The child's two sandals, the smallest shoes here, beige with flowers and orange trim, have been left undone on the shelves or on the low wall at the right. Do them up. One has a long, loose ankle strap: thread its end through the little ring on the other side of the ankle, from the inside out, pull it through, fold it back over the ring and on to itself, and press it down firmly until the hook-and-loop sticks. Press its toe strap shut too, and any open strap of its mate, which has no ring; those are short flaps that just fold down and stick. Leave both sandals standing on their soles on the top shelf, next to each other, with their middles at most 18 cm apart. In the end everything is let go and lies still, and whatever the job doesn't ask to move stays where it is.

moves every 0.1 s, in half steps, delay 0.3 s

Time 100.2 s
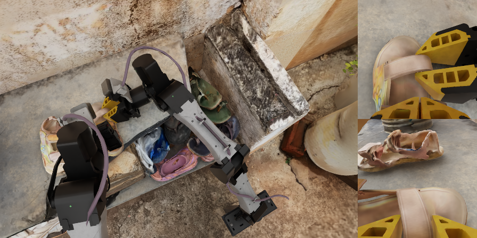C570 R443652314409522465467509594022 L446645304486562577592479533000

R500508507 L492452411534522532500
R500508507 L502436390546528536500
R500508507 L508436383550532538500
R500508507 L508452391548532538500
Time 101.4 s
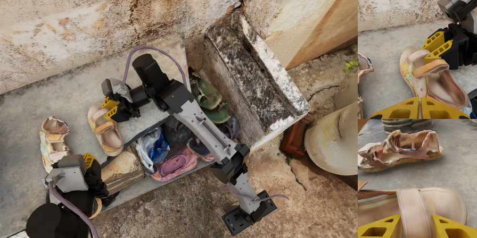C570 R443652314409522465467509594022 L444634280492530595600498509000

R500508507 L502494496
R500508507 L502494496
R500508507 L502494496
R500508507
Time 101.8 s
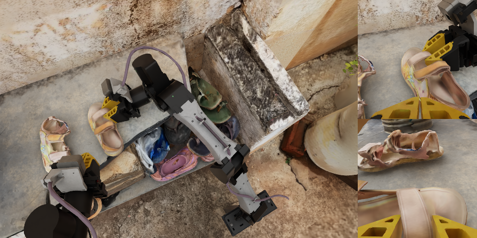C570 R443652314409522465467509594022 L443633280492529595600499508000

R500508507
R500508507
R500508507
R500508507503502498514
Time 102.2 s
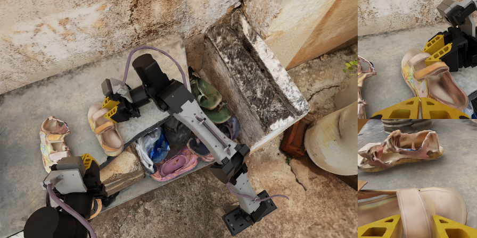C570 R443652314409522465467509594022 L443632280492528596600500508000

R500508507503502498511
R498506508504502499506
R497504509
R497504509
R497504509
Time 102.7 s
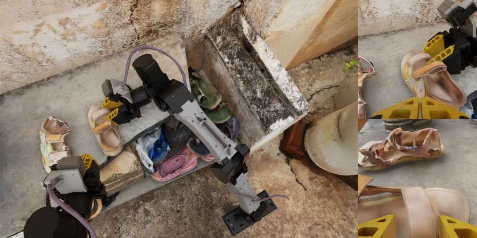C570 R443652314409522465466509594032 L443632280492528596600500508000

R497504509
R498504508
R499502506
R499502503
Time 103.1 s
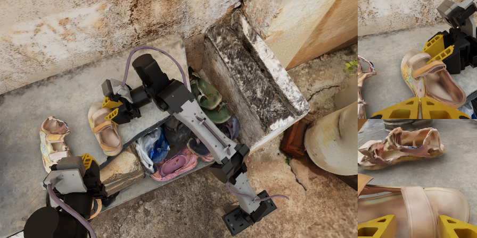C570 R443653314409523465466509594032 L443632280492528596600500508000

R499502503
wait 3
R506490505 L499498498500500500514
R514480510 L501496494500500500512
R536468517499502503500 L502494492500500500518
R556456522501502509500 L502492489500500500512
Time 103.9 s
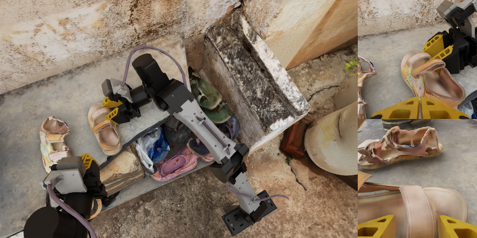C570 R443653315409523466467509594032 L443632280492528596600500508003

R578444522505508507512 L504490488502500499518
R593430516509512503512 L504486488503500501513
R589418502515512504506 L504486488503500501506
R578402486522510511516 L504488488502500499513
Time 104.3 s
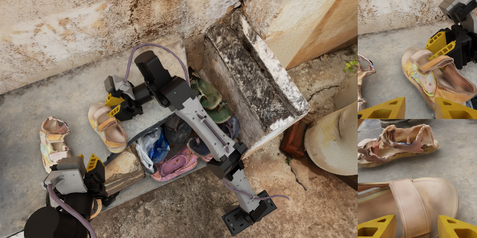C570 R446653318409524467469512594035 L443633279492529596600499508026

R567392474526508514516 L502490489502500499513
R562392460523504516508 L500490490502500499506
R553402457519502514500 L502488492
R545416460513500513500 L502490492
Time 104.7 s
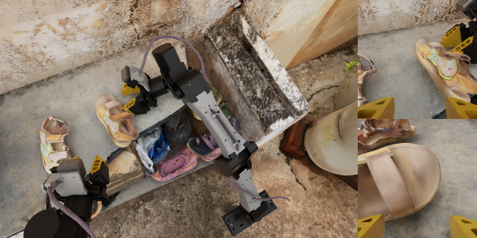C570 R457653326407530478481513597055 L444632278492528596600500508044

R538426464513498513500 L502488492
R536432464511498512500 L502488492
R535428462511498512500 L500488493
R537422458512496514500 L500488493
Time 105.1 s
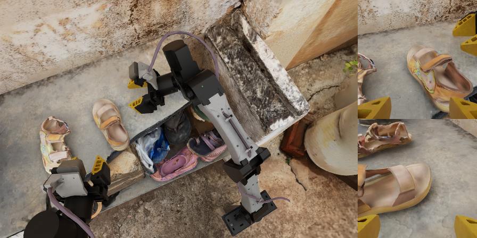C570 R462647326406531486487507599059 L444632278492528596600499508048

R533422456512494514500 L500488490503500501512
R527428455509492513500 L502488489503502501512
R522432454509492513500 L503490491500502500506
R520434455509490513500 L505494497
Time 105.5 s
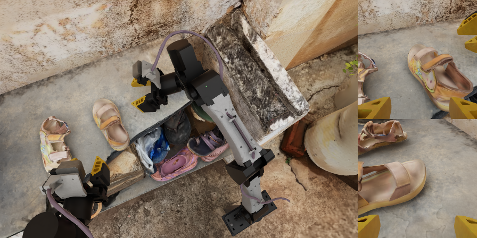C570 R465646327406532489491506599059 L444632277492528596600499509050

R519434453509490513500 L506496501
R519434453509490513500 L502500503
R518436456509490513500 L503502505
R516450463505490511500 L503502505
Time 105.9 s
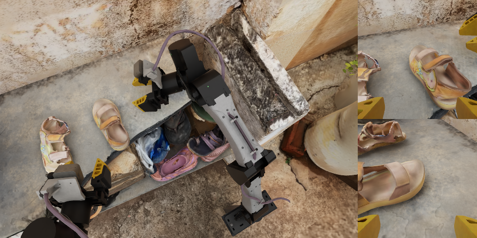C570 R465645327406532490492505599059 L444630276491528596600500510059

R506474477502492506500 L503504505
R500494493 L501504504
R497504502 L501504504
R495506506 L501504504
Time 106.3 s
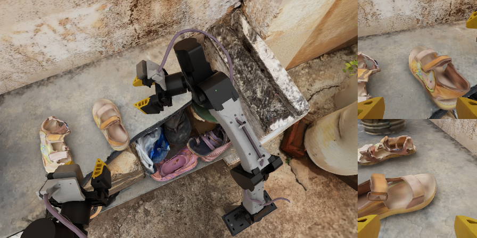C570 R468638322405528489489501599059 L444630275491527596600500509059

R494512509 L498504504
R494512509 L499504503
R494514509
R494514509
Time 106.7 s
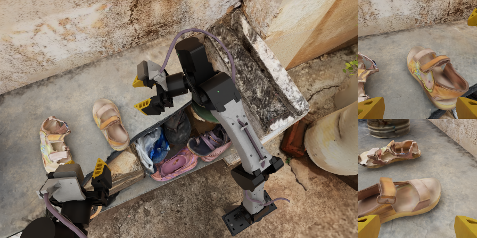C570 R468635320404526487486500599059 L444630276492528596600499508059

R496512508
R498508504
hold
hold
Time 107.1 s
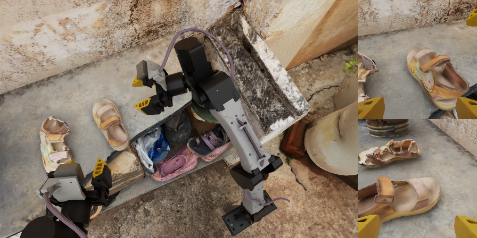C570 R468636321404526487486501599059 L444630276492528596600499508059

hold
hold
hold
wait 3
R502496499
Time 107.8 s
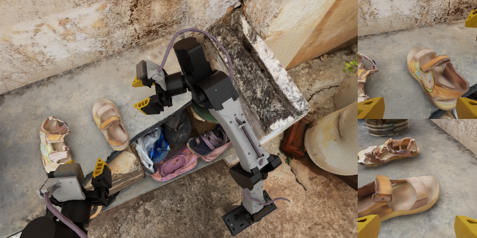C570 R468637321405527486486501599059 L444630276492528596600499508059

R502494499
R502494499
R502494499
R502494499
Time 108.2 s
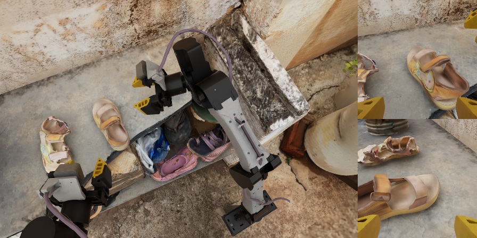C570 R467638321405527486487502599059 L444630276492528596600499508059

done
